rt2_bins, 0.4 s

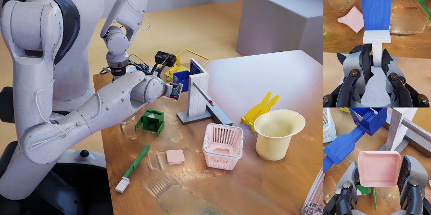R 355 -1 189, 43 75 -50, 87 -50 0, 64. L 161 67 109, 3 0 -100, 31 -95 1, 12. Camera 282 -989 822, 3 81 -59, 100 -3 0

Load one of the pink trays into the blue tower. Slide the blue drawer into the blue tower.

0 128 128 128 128 128 128 160 149 135 128 128 128 128 255
